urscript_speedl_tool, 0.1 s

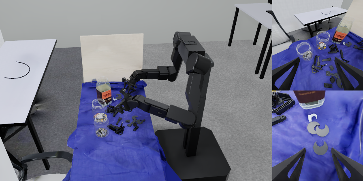R -80 1226 1776, -52 82 -25, -41 1 91, 72. L -112 1027 1332, -76 50 42, 48 0 88, 99. Camera 1260, 0 56 83, 100 0 0

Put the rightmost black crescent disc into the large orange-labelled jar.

speedl(in_tool([0.000, 0.000, 0.000, 0.00, 0.00, 0.00]), a=5) # right
rq_move(71) # right
speedl(in_tool([0.000, 0.000, 0.000, 0.00, 0.00, 0.00]), a=5) # left
rq_move(0) # left
